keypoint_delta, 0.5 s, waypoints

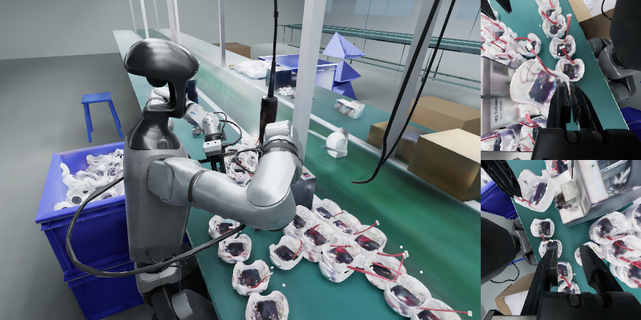R 61 411 547, -16 88 44, 98 18 2, 32. L -55 445 656, 20 74 -64, -98 17 -10, 5. Camera 583, 0 50 87, 100 0 0

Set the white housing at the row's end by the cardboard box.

R501499500497500500506501500 L510504471503497499493498496
